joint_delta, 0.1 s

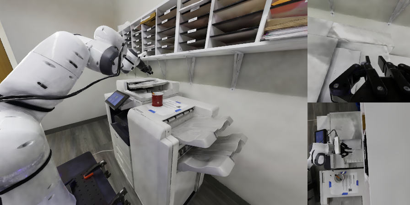R joints 7 41 34 -62 -75 128 -121, 837 317 230, 82 -18 -55, -10 -98 18, 26. Camera 82 -395 289, 70 63 -33, 67 -75 0

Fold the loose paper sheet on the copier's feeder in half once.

R479433511433522490499501
